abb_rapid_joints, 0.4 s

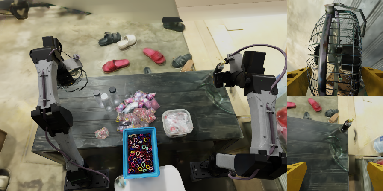R joints -12 75 88 -60 0 -18, 335 -380 315, 67 -14 -73, 2 -98 20, 94. L joints 8 125 141 -84 -7 72, 474 397 243, 36 17 -92, -82 -42 -39, 75. Camera -109 25 935, 52 -2 -85, -8 -100 -2
T_ROB_R: MoveAbsJ [-12.0,75.4,87.8,-59.6,0.1,-17.7], vmax, fine, tool0;
T_ROB_R: g_MoveTo 94.0;
T_ROB_L: MoveAbsJ [7.9,125.0,140.9,-83.8,-6.6,72.1], vmax, fine, tool0;
T_ROB_L: g_MoveTo 75.2;

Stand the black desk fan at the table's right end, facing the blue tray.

T_ROB_R: MoveAbsJ [-10.1,72.1,81.6,-48.1,4.2,-23.6], vmax, fine, tool0;
T_ROB_L: MoveAbsJ [3.3,130.7,144.5,-77.8,1.0,55.4], vmax, fine, tool0;
T_ROB_L: g_MoveTo 34.4;
